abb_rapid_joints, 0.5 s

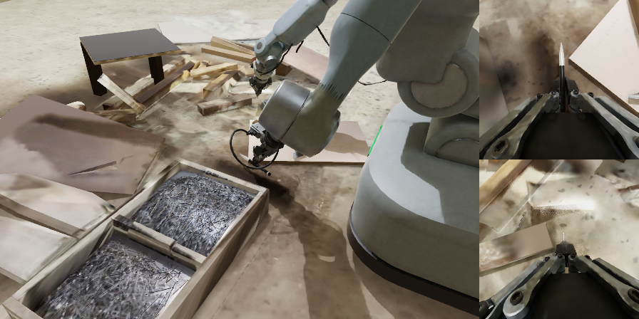R joints -8 62 -76 41 145 10 40, 580 -432 40, 33 -42 -85, -79 -62 0, 1. L joints 39 -60 52 -87 -69 18 -42, 375 15 42, 48 -21 -85, -40 -92 0, 9. Camera -32 881 748, 38 -71 -59, -89 -46 -1
T_ROB_R: MoveAbsJ [-8.2,61.6,-76.2,41.1,144.6,9.8,40.2], vmax, fine, tool0;
T_ROB_R: g_MoveTo 1.3;
T_ROB_L: MoveAbsJ [39.3,-60.3,52.4,-86.5,-68.7,17.6,-42.0], vmax, fine, tool0;
T_ROB_L: g_MoveTo 9.3;

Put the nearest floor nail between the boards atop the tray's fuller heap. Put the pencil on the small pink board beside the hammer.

T_ROB_R: MoveAbsJ [-6.0,59.2,-76.6,47.1,144.0,11.5,42.7], vmax, fine, tool0;
T_ROB_R: g_MoveTo 0.0;
T_ROB_L: MoveAbsJ [38.1,-60.4,52.7,-87.8,-68.5,19.4,-41.2], vmax, fine, tool0;
T_ROB_L: g_MoveTo 0.0;
